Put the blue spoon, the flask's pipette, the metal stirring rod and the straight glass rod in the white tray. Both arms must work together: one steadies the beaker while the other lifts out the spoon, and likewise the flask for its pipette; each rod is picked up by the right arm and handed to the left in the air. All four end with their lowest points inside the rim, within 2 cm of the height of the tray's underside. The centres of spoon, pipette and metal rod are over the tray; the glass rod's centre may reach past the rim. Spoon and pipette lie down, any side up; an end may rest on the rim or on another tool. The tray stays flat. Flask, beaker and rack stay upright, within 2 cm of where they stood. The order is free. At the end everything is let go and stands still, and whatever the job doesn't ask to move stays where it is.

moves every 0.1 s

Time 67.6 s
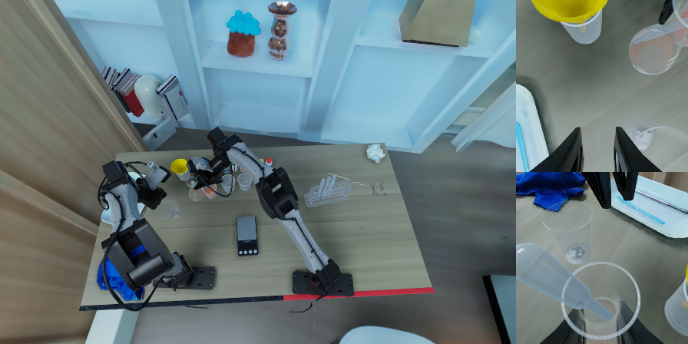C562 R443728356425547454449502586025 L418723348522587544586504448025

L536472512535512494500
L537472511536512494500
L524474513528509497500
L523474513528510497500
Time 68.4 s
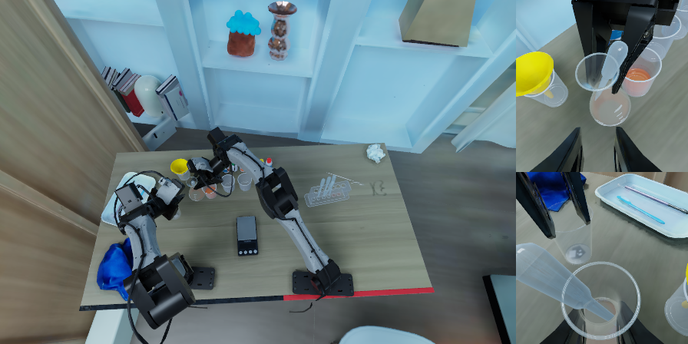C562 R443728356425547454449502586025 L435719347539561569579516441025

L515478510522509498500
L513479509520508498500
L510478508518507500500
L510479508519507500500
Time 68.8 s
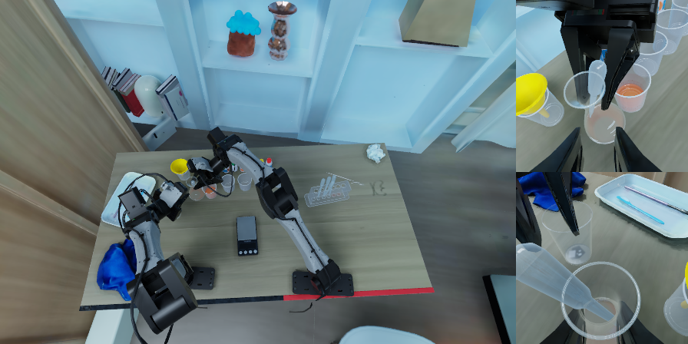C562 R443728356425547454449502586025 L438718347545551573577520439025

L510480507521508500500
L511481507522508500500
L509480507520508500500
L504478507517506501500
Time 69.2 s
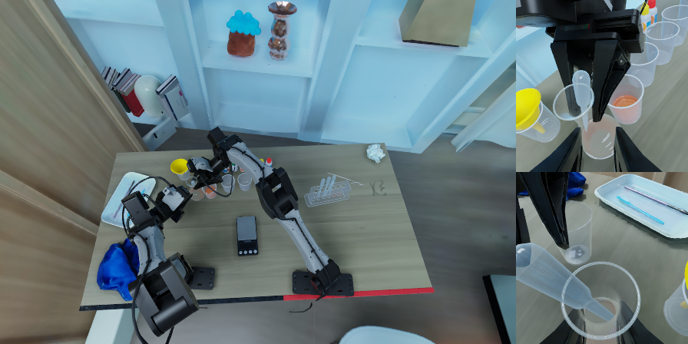C562 R443728356425547454449502586025 L441718347549543576575524438025

L502478507514505502500
L501481506511504502500
L502484504509503502500
L501486504508502502500
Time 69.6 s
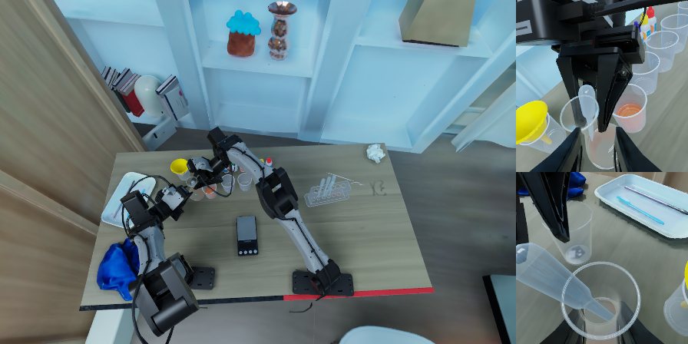C562 R443728356425547454449502586025 L442716348551538577573528438026

L501488503507502502500
L500492502504501501500
L500497501
hold
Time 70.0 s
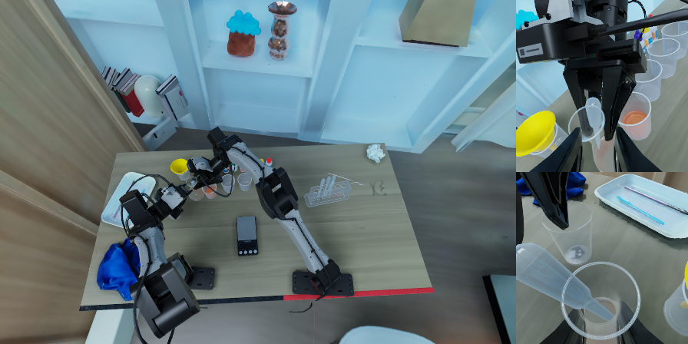C562 R443728356425547454449502586025 L442713349552534578572533438026

hold
hold
hold
L502500506500500501500
L503500512
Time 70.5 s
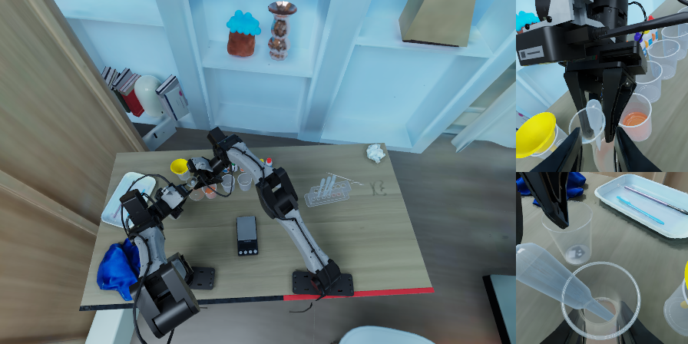C562 R443728356425547454449502586025 L443712350553533578571533438026

L502500513
L499503514500498502500
L497503513500497502500
L498503513500497503500
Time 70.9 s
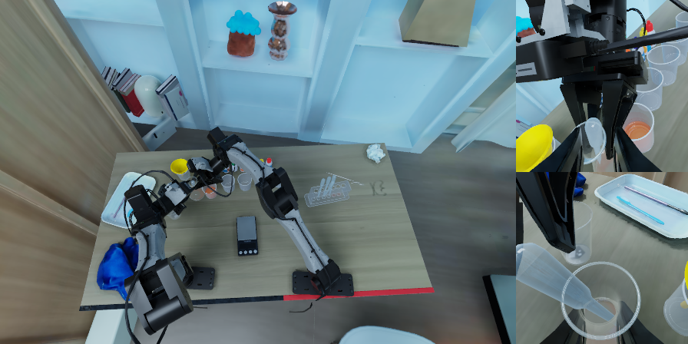C562 R443728356425547454449502586025 L445712353555533577570533436026

L498504512500497502500
L498505512500497502500
L498505511499496502500
L499506510499496502500
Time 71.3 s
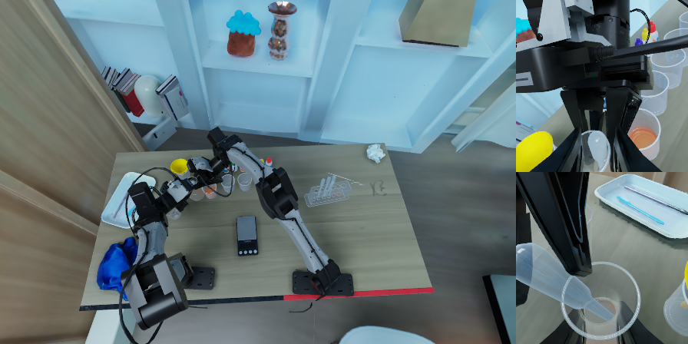C562 R443728356425547454449502586025 L446712355555533577569534436026

L497505508499496502500
L495506506499496502500
L494506504499497501500
L496505503499497501500
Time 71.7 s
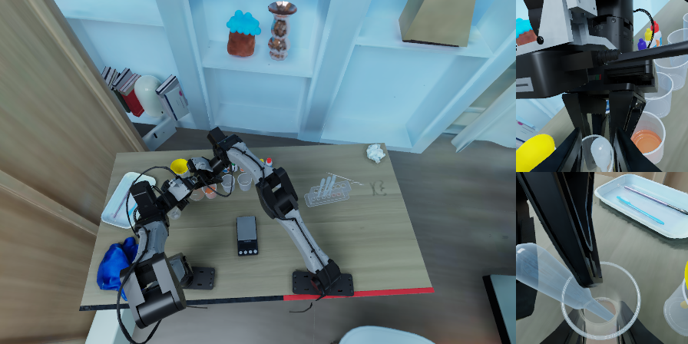C562 R443728356425547454449502586025 L446713356554532578570535437026

L496505502498497501480
L497505502498497501480
L497504502499498501491
L497503501
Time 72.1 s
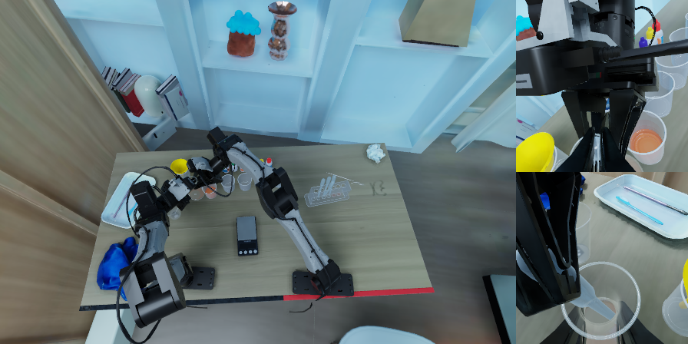C562 R442728356425547454449501586025 L446713357553533578570534438006

L497503501
L497503500
L498503500
L499502500
L499502500
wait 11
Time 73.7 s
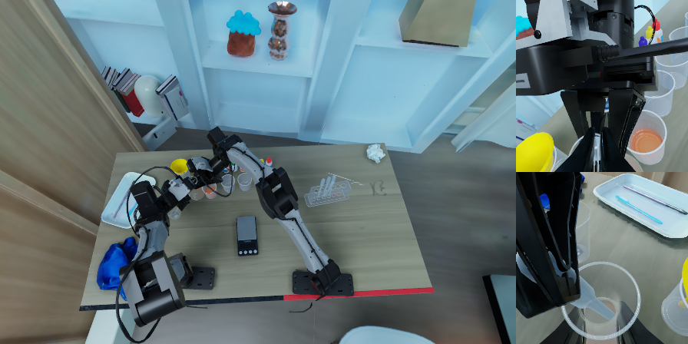C562 R442728357425548455449501586025 L446713357553533578570534437006

L498492497498501495500
L496483495497502490500
L494470492497504485500
L494458490497506482500
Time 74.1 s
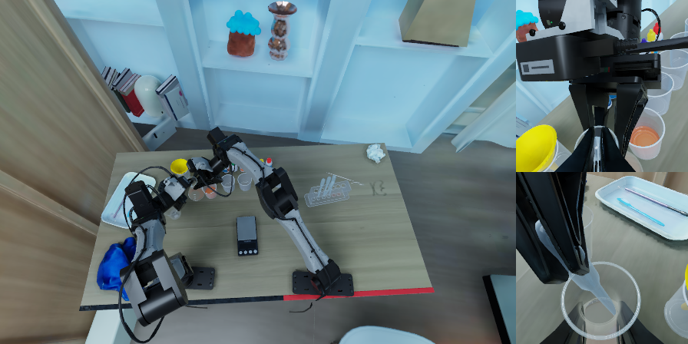C562 R442727355424546453448502585025 L443712355554533577573526437006

L499447488500506485500
R501504502 L503439486502507489500
R503507505 L507446487504507493500
R503509505501502498500 L508445485504506494506
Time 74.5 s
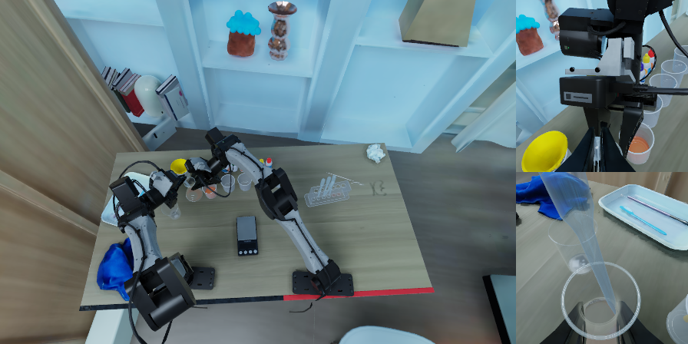C562 R441726354424545452447501585025 L441699353558530576575518436006

R503509505 L508446484504506495500
R503508504 L509446484504505496500
R502506504 L509445484505505497500
R501503503 L511448483503504497500
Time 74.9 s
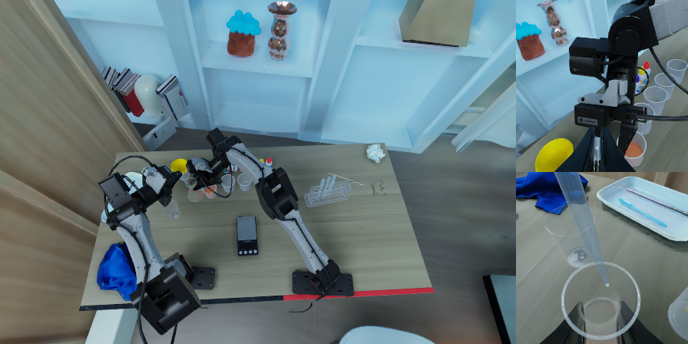C562 R442728355425546453449503586025 L440688350558530576575518436006

L509459486498503499500
R498499499 L510470489493501499500
R498499498501499501517 L505486493485499500500
R498499498501499501517 L500497497479496501500
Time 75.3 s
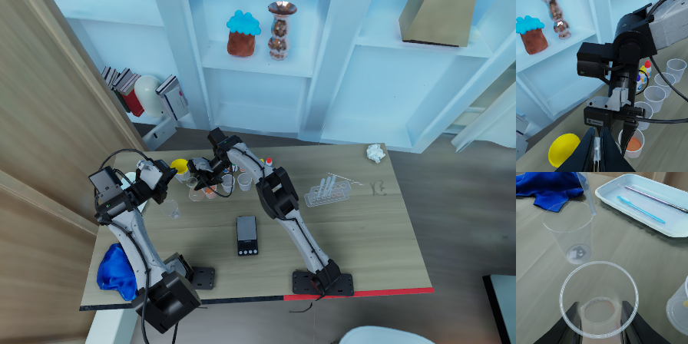C562 R443729356425547454449503586036 L439681349554539574576516437006

R498499498501499501511 L493503501477495503500
R498498498 L488507503476494504500
R502494501 L483509504476493505500
R507492504 L480511505476493505500
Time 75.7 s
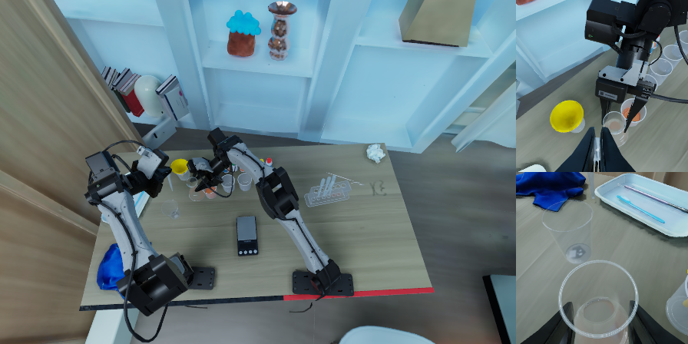C562 R443729356425547454449503586041 L432686352545562565579507439006

R514485509500500500500 L477514506476493506500
R521478514 L475515506477493506500
R522479515499504498500 L473516507477492506500
R521489510496507494500 L472516507478492506500
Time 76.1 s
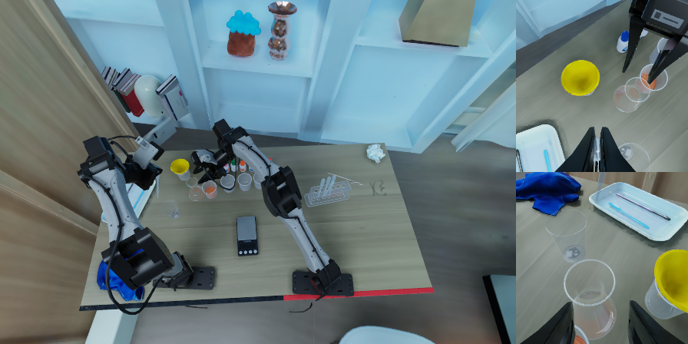C562 R448721361423547458452499587041 L421694355533581548583500444006

R514500501494506493500 L482508504485494503500
R507500498495510493500 L483509503485493503500
R503498499497514493500 L481511504485493503500
R500497501498513495500 L484507506487493502500
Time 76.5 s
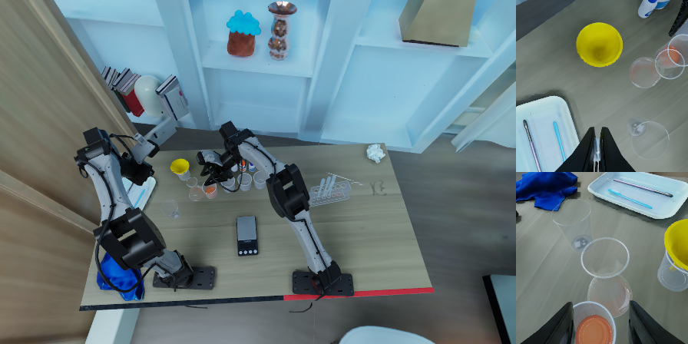C562 R453722359423552462461511592041 L412701357523591534586497448006

R495491506502516497500 L482512506486493502500
R493491506503518498500 L481513505485492503500
R494496503502517498500 L484509505488493502500
R492491504504519500500 L483514505486493503500
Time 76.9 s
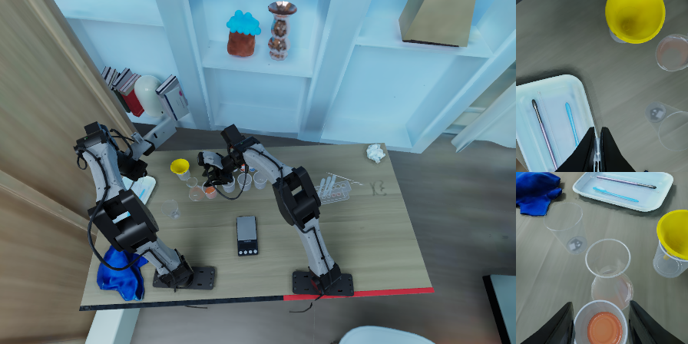C562 R454720357421555474476511596041 L403709359515597520588496453006

R491488504505521501500 L482516503485492504500
R493491504504518501500 L485512504487492503500
R492486503506520504500 L484516503486492504500
R493486501507522505500 L483518502484491504500
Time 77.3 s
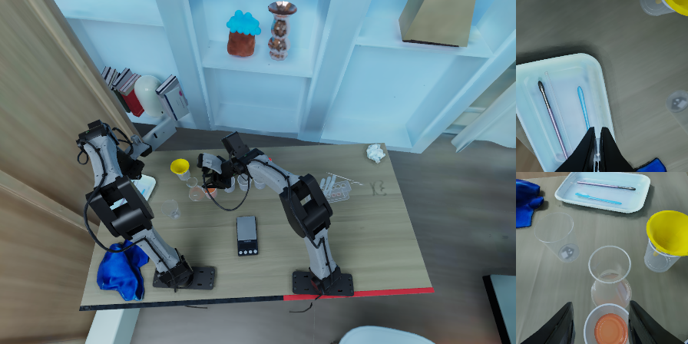C562 R454717354418557490494509599041 L395716359507600504591495458006

R495490499505520505500 L487514502487492503500
R493486498507521507500 L487519501485491504500
R494485497508523509500 L487522499484490506500
R496489497506520508500 L491516501487491505500
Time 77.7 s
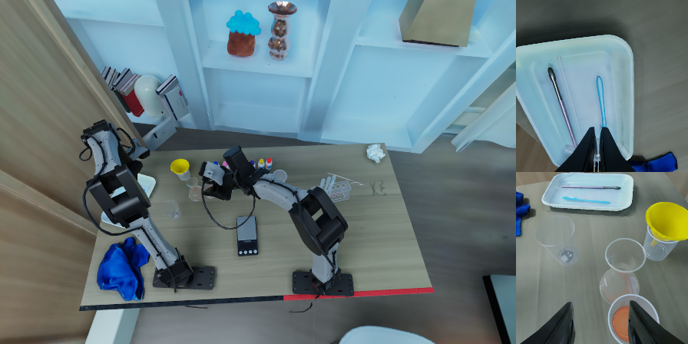C562 R455717347417556506512506599041 L388725360499599488593497464006

R496486494507521510500 L492520501486491506500
R497485494509523512500 L493519500486491506500
R499488495507520511500 L496512502490492505500
R498486496508519512500 L501508500493493503500
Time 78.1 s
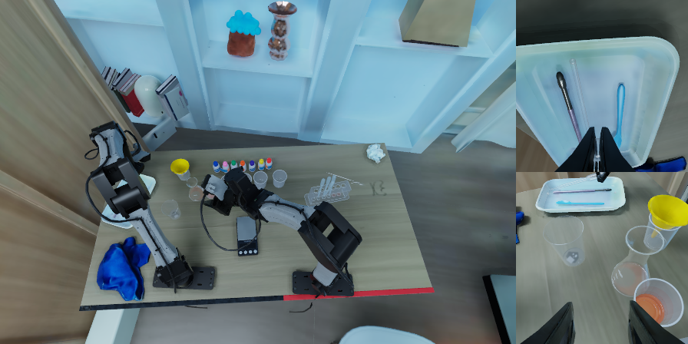C562 R456717339417551522528503596041 L384734360492596475595499468006

R498484502508519513500 L504500499495494501500
R501487498508518512500 L505497501497495500500
R499487498507515512500 L507498502498495499500
R498484502507513512500 L509499501498496498500
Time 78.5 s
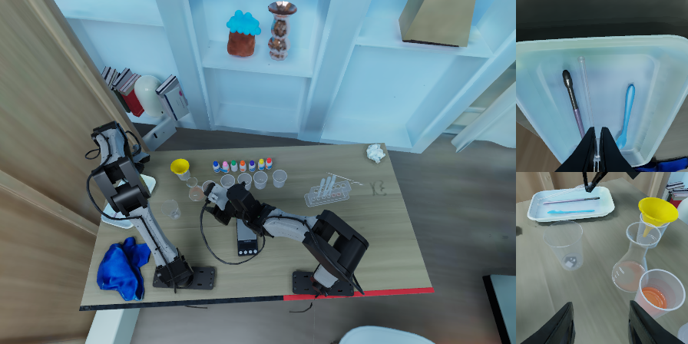C562 R458718335418546534539501592041 L382735360489595472595502470006

R498484505506512511500 L510497501499496497500
R499485504506511510500 L510496501500496497500
R499486502505510510500 L510495502500496497500
R499488500505509509500 L510495502500496497500
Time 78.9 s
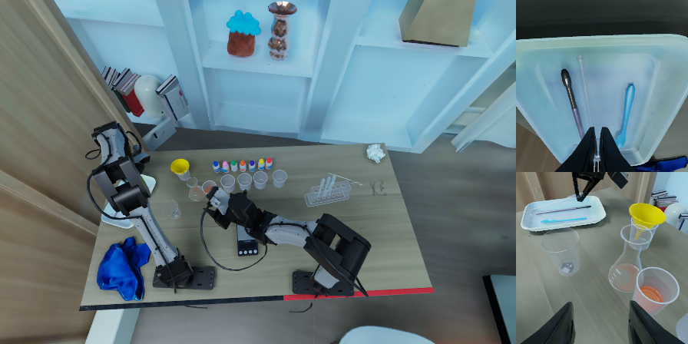C562 R459717334419540543547501588041 L382735360489595470596502471006

R499488500505508509500 L510496502500497497500
R498488502504507508500 L508499501500498497500
R498487505504506507500 L506501500500498497500
R497487506504505506500 L503501500
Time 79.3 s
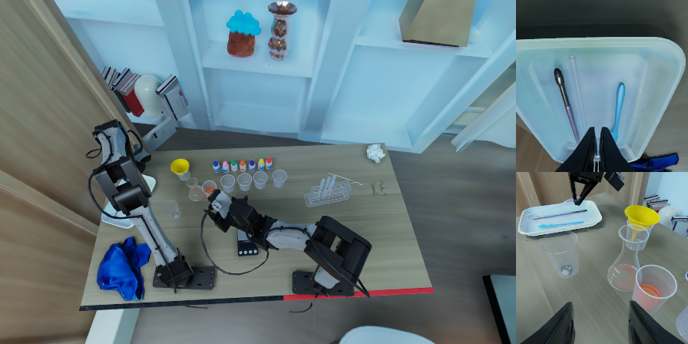C562 R459716333420537547551500586041 L384734360491595469596500473006

R496489505503503505500
R496491504503502505500
R496492504502502504500
R497494503502502504500
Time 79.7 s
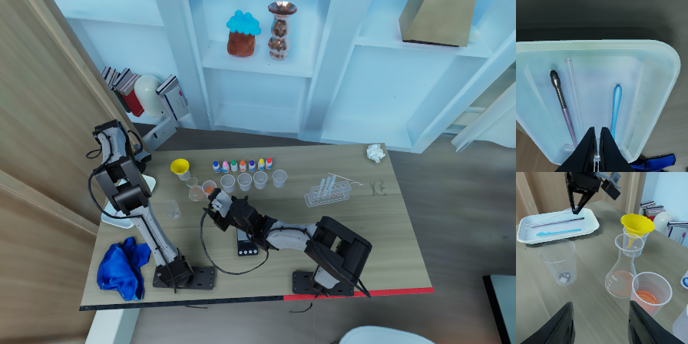C562 R459714333420533549553500585041 L385734360493595470596499473006

R497498502
R498500501
R499504501
R500506501
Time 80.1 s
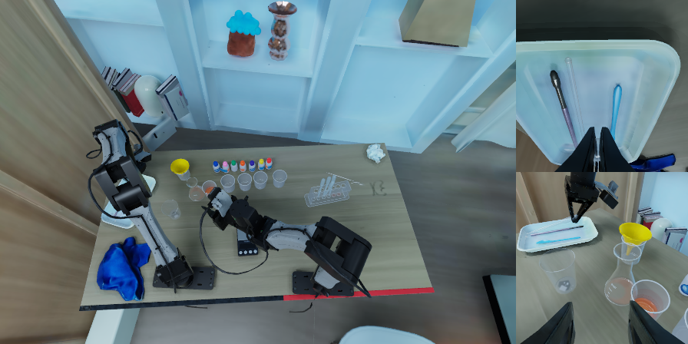C562 R458712334419530551553501585041 L385734360493595470596499473006

R500507500
R500504500
R500503500
hold
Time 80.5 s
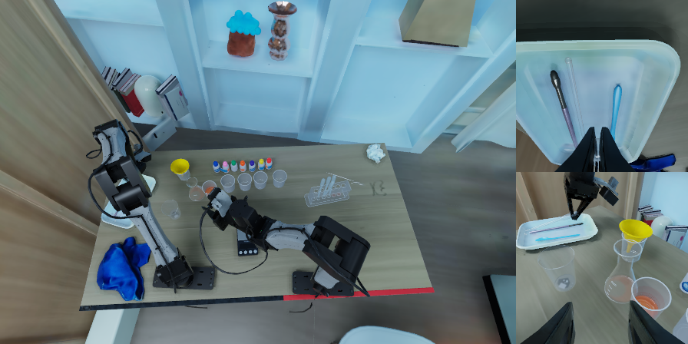C562 R458713334420531551553500585041 L385734360493595470596499473006

hold
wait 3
L500506501
L500513501
L500517500
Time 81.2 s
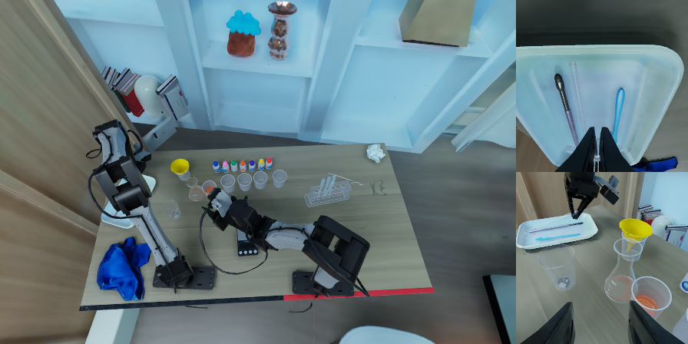C562 R458713334420531551553500585041 L384735361492595471596500473006

L501520498
L501517497
L501513497
L501509496499500500518
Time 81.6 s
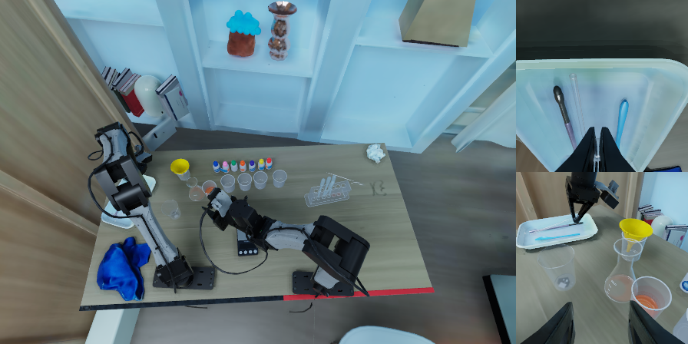C562 R458714334420531551553500585041 L384737361491595472596501473006

L502508496498500499518
L503507496498500499511
L502505496
L502505496
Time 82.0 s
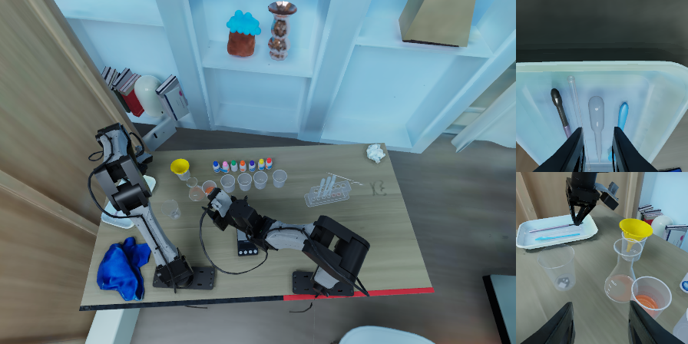C562 R458714334420531551553500585041 L384739361492595471596500473023

L502504497
L501500498
L500495499
L499481498501500501537
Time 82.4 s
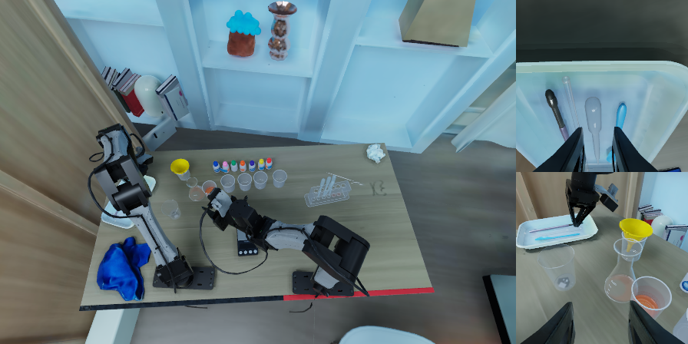C562 R458714334420531551553500585041 L385739360492595470596500473032

L498468496503500502537
L495451491507500505519
L491435488511501508500
L490435488513500509500
